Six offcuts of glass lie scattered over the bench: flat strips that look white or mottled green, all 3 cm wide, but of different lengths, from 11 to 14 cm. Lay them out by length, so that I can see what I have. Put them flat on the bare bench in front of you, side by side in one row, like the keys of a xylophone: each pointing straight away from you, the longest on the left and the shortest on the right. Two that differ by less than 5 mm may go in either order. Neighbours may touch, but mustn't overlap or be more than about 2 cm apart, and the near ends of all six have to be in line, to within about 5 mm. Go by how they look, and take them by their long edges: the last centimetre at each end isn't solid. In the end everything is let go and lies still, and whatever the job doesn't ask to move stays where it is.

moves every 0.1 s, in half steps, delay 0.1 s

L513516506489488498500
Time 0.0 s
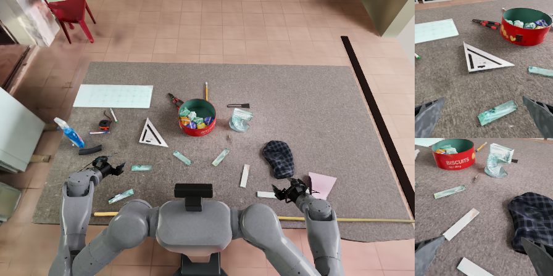C560 R590776351468559574592502538082e590707236 L393776381530560575593500463082e390733257

L528530510481476495500
L551534516481476493491
L560536520481476493491
L552524520487484494495
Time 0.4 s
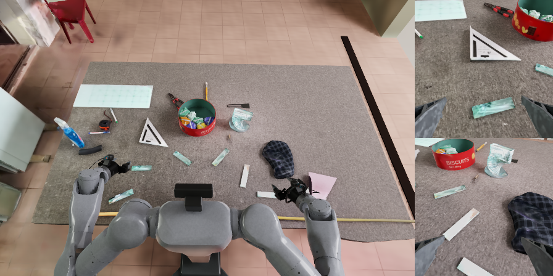C560 R590776351468559574592502538082e590707236 L399784382517571569598493483075e392738261

L554518521489484494495e510534535
L557526523485478494495e520548545
L554522517487486494500
L557518523488484492495
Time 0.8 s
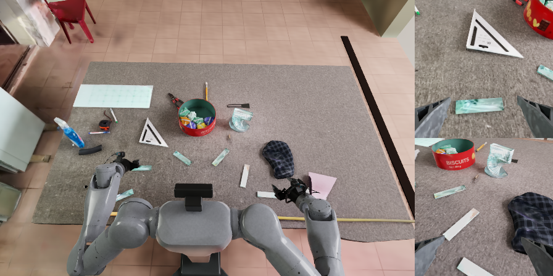C560 R590776351468559574592502538082e590707236 L408789385512576564599489495070e395746267

L559524525483478495495e496518561
L554520517485486496500e495512554
L552516522487484496495
L559524525483478495495
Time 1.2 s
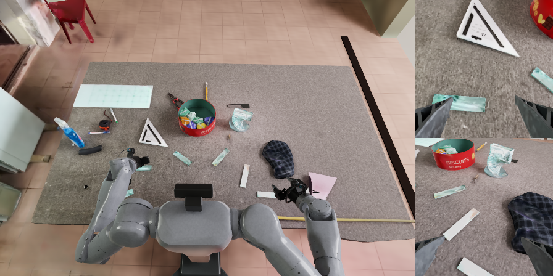C560 R590776351468559574592502538082e590707236 L417793389506582556598486511065e397751277

L560518522487484492500e522526559
L557514525489484494495e509510563
L550524522484480499495
L554518519487484494500
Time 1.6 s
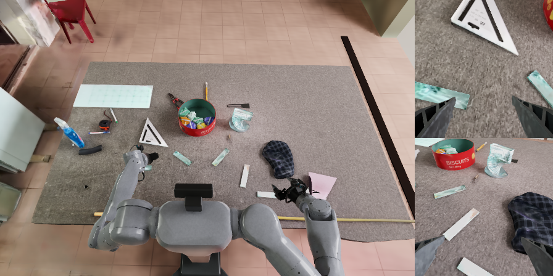C560 R590776351468559574592502538082e590707236 L428798392501588547595485527058e403757290

L557516523487484492495e517504566
L559524525483478495495e517500578
L546518521486484498500
L552518520485484494500
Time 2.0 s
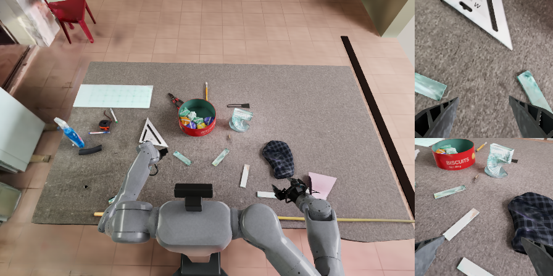C560 R590776351468559574592502538082e590707236 L440803396498593536589486543052e408759305

L556524521483478495500e496470584
L550518520485484496500e484462576
L536518522486484500500
L549526524483478497500
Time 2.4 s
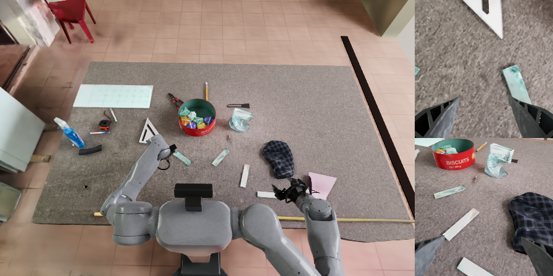C560 R590776351468559574592502538082e590707236 L449807399498597525582487555052e410756317

L546522519486484498500
L541522517486484498500e526476559
L541526517485480496500
L542526519487482496500
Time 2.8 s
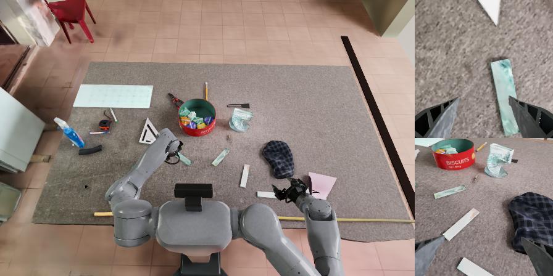C560 R590776351468559574592502538082e590707236 L458813402498599514574492567052e414751328

L528514510491490497500
L519516505492492499500e509480529
L515520506492490499500e505476530
L508518509494492501500
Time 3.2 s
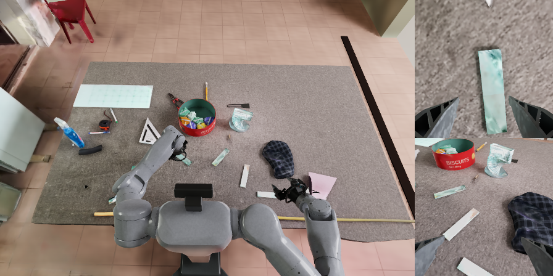C560 R590776351468559574592502538082e590707236 L464817404499600506567496574052e420750335

L509514507496494499500
L511514504496494499500
L509512503496494499500e503482520
L509508503496496499500e497478521
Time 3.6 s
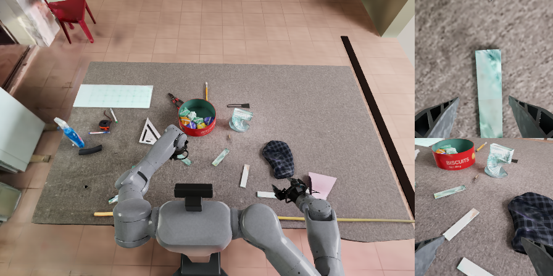C560 R590776351468559574592502538082e590707236 L466820405500600503564498577052e423748338

L499506506498496502500
L503508506498496500500
L509508503496496499500
L504504501e500488512
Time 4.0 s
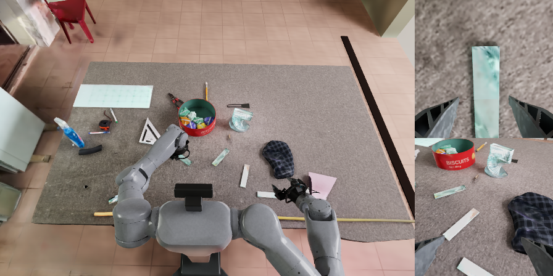C560 R590776351468559574592502538082e590707236 L467822406499600500562500579052e423745340

Le495488509
L494500503
hold
hold
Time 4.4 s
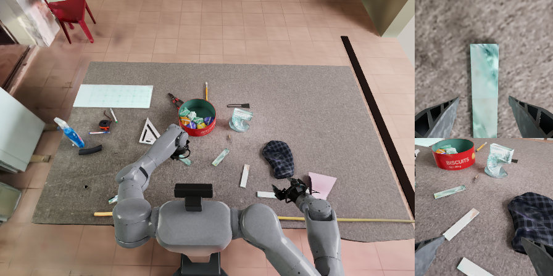C560 R590776351468559574592502538082e590707236 L467822406500600500561500579052e424744342

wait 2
L502510500500500500491
L506522499502500500491
L504520497500500500495
L501514494
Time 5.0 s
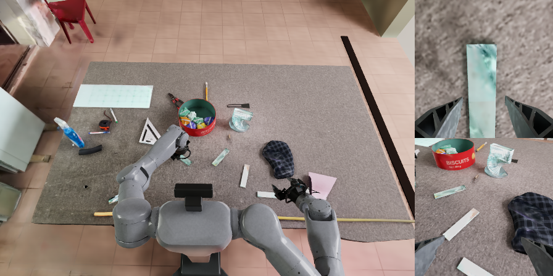C560 R590776351468559574592502538082e590707236 L468825406500600500561500579044e424744342

L500506498e493486509
Le489484510
L492500503500502502471
L496500501500500500471
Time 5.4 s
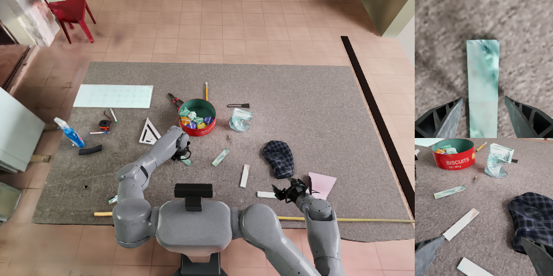C560 R590776351468559574592502538082e590707236 L468826406500600500561500579032e424743343

L498500500500500500484
L500500500500500500490
L500500500500500500490
L500500500500500500490
L502482500
L502464500
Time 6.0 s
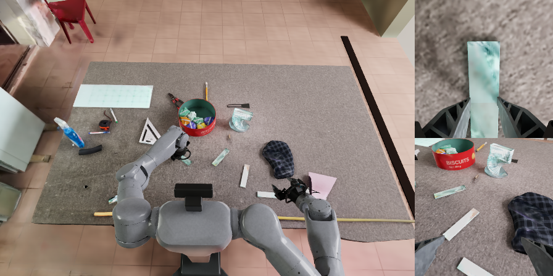C560 R590776351468559574592502538082e590707236 L468825405500600500561500579026e423743343

L518446487502516500490
L534436472502530500490
L527460479502522500490e481478509
L507486495502508500490e489482510
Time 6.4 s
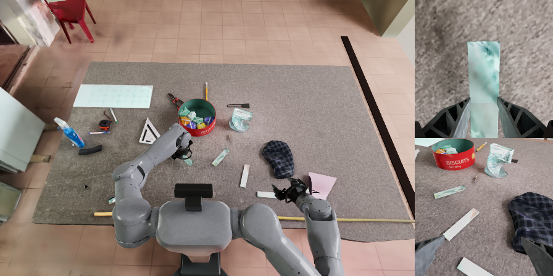C560 R590776351468559574592502538082e590707236 L472816402501600500570500572026e420741343

L492498501
hold
hold
hold
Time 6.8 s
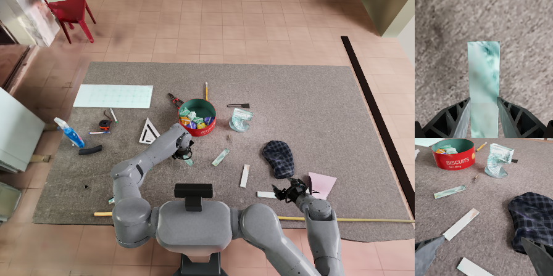C560 R590776351468559574592502538082e590707236 L472815401500600500571500570026e419739344

hold
L516496497500506500490e505496505
L555490489504520497490e515488516
L605482470507540495490e529476528
L637480445507556495490e538466536
L641484420506566497490e547456541
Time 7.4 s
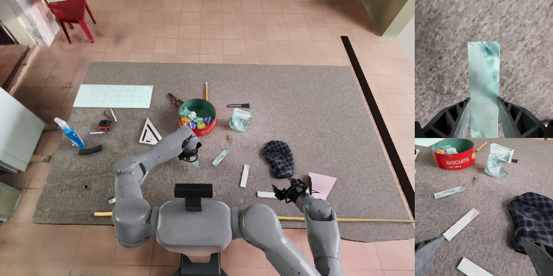C560 R590776351468559574592502538082e590707236 L486813397503600503583496556026e423735348

L619494399504570499490e547448541
L581504389501566504490e544446535
L543514393500556510490e539448530
L516516414498542511490e534458523
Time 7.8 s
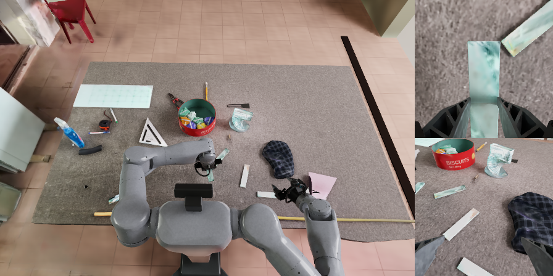C560 R590776351468559574592502538082e590707236 L508813376504600502599495514026e431726355

L501512447497526507490e520472513
L497504482501512504490e507488505
hold
hold
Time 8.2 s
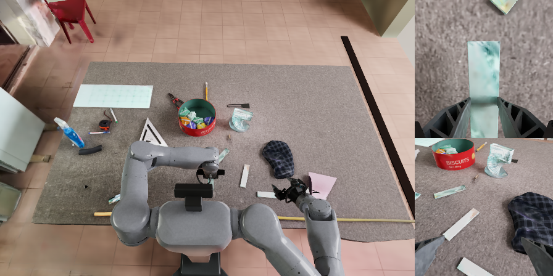C560 R590776351468559574592502538082e590707236 L508814367500600500600500498026e435721357

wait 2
L503522493
L506542489
L504556485
L502556489
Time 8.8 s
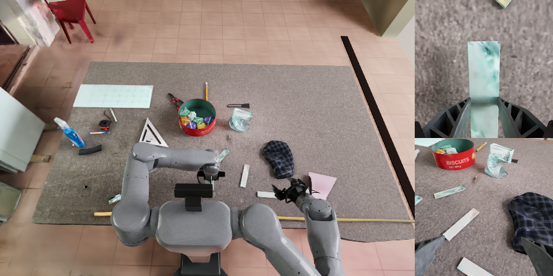C560 R590776351468559574592502538082e590707236 L509821366500600501600500497026e437724356

L501536494
L499516496
L502506500
L500504500
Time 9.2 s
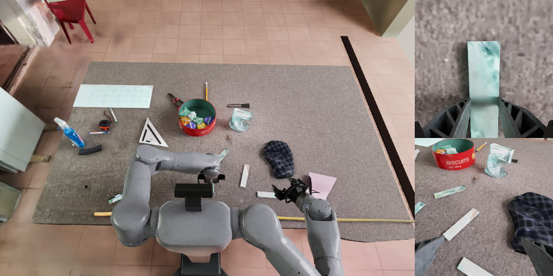C560 R590776351468559574592502538082e590707236 L509825365500600501600500498026e439727356

L500502498500498500514
L500502500500498500510e495510495
L500502498500500500506
hold
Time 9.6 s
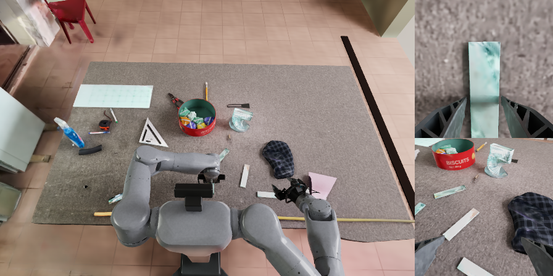C560 R590776351468559574592502538082e590707236 L509826365500600501600500498036e439728355

hold
hold
L500482502
L500464500
L479446510500482498514
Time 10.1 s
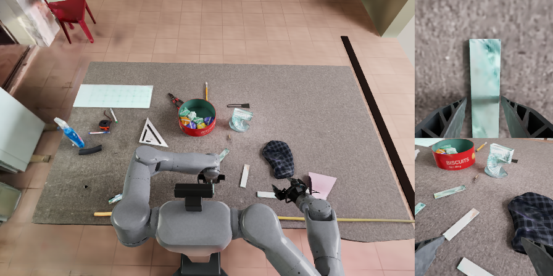C560 R590776351468559574592502538082e590707236 L509824365500600501600500498036e437727355

L454438516500466500514
L464460514502476500508
L491484506502494500500
hold
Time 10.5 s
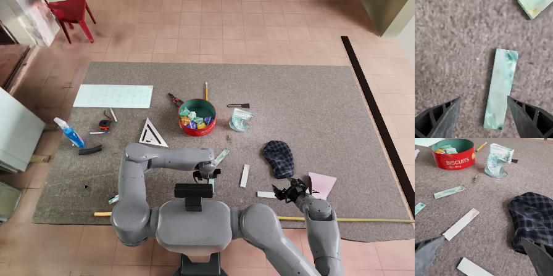C560 R590776351468559574592502538082e590707236 L504815367500600501599500513049e430723356

hold
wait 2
L473494496500514500500
L446490493500526500500
L428490492500524500500
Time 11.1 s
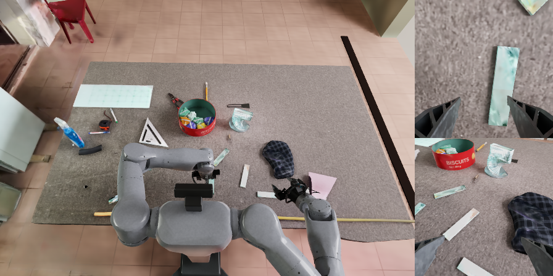C560 R590776351468559574592502538082e590707236 L501814366500600501600500506049e427722355

L425490490500522500500
L425490488500520500500
L452494492500512500500
L450496492498512500500
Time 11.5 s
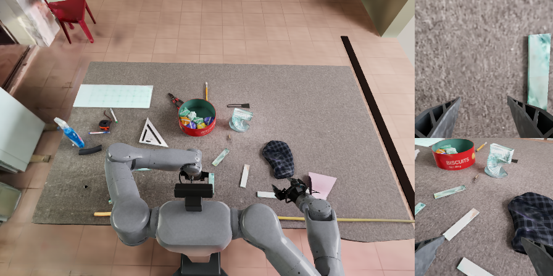C560 R590776351468559574592502538082e590707236 L487812364500600501600500491049e414717352

L440496490500518500500
L423496490500518502500
L452496490498510500500
L452498492500510500500
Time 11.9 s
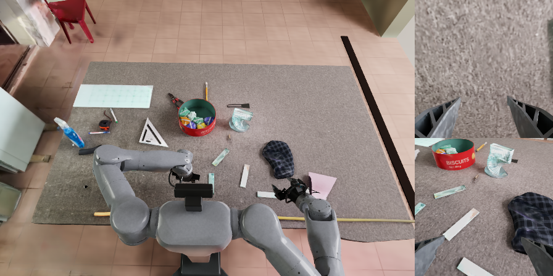C560 R590776351468559574592502538082e590707236 L476811362500600500598500479049e405714348

L440498490500518500500
L423498486498520500500
L450498492500512500500
L450498490500510502500
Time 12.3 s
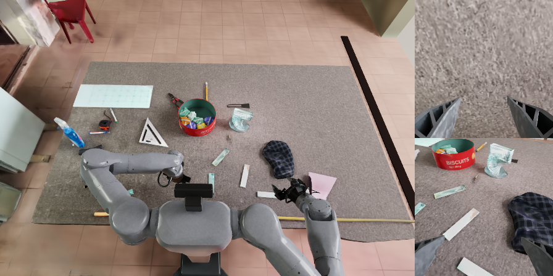C560 R590776351468559574592502538082e590707236 L463811361500600501595500468049e395710341

L441498487500518500500
L425500486498518500500
L452500490498510500500
L452500490500510500500
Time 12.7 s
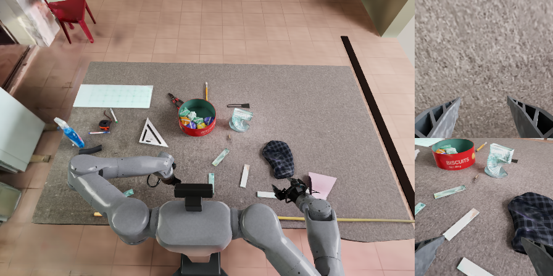C560 R590776351468559574592502538082e590707236 L451811359500600500590500457049e388708333

L439500488500518500500
L422502485498518500500
L452500490498510500500
L452502490500508500500e481480471
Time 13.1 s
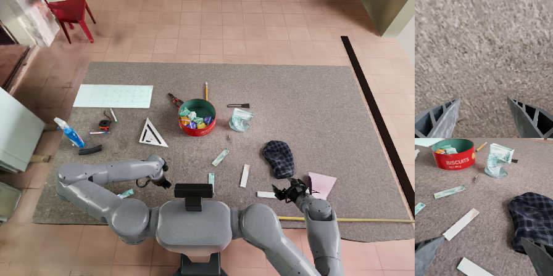C560 R590776351468559574592502538082e590707236 L441811357500600500585500447049e382706325

L441502487500516500500e477476461
L422504485498518502500
L452502492500510500500
L450504490498510500500
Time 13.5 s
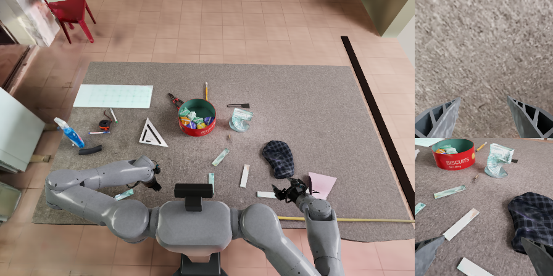C560 R590776351468559574592502538082e590707236 L430811355500600501578500438049e378702317

L439504488498518500500
L423506486500516502500
L450504490500508502500e491484473
L452506490498508500500e494486477
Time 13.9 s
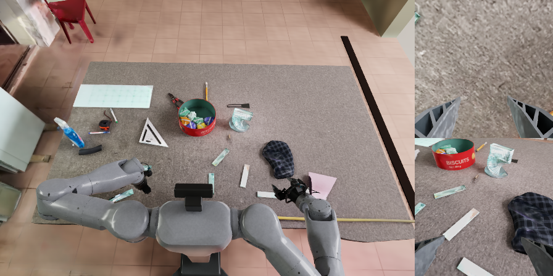C560 R590776351468559574592502538082e590707236 L417813353500600500571500429049e375701308

L440506494500518500500
L425510490500516500500
L454506491500508500500
L452508494500508500500
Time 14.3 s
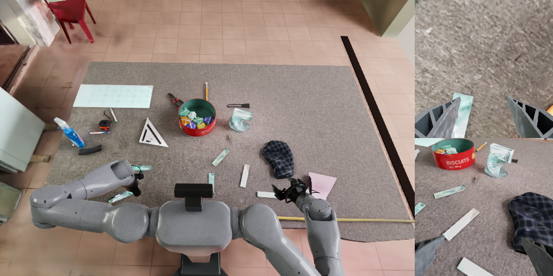C560 R590776351468559574592502538082e590707236 L407814351500600500562500422049e373700302

L442514491500518500500
L431518487500516500500
L456512489500510500500
L466516491500506500500
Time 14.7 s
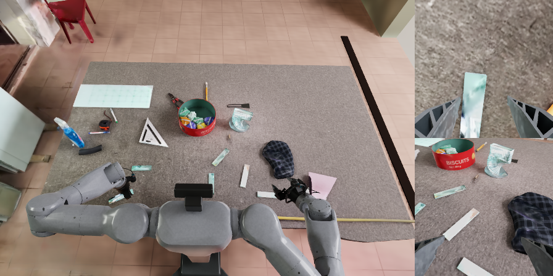C560 R590776351468559574592502538082e590707236 L395817350500600500552501415049e373701297

L471520495500508500500
L470520491498508500500
L476516492498508500500
L481514493498506500500
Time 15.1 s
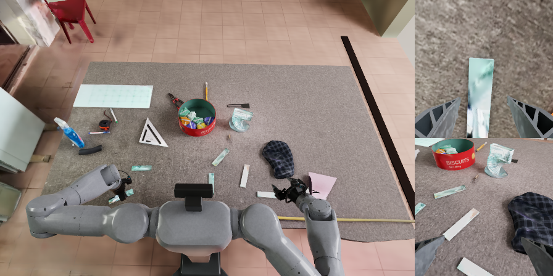C560 R590776351468559574592502538082e590707236 L391819350500600501548501412049e373702296

L485512492498504500500
L489510494498504500500
L491510493
L489508496500504500500
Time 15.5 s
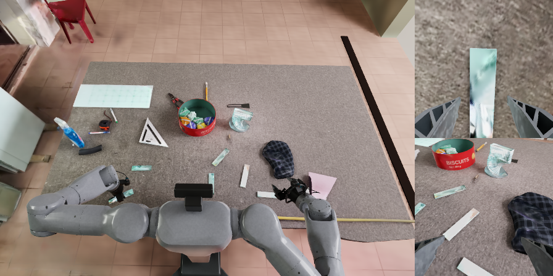C560 R590776351468559574592502538082e590707236 L388822349500600500545500411049e373701297

L489508496
L491508493498504500500
L495506493
L497504496
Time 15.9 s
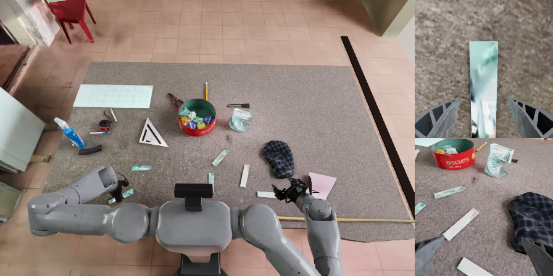C560 R590776351468559574592502538082e590707236 L386823349500600500543500410049e373701298

hold
hold
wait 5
L498508500500500500494
L494516501500500502494
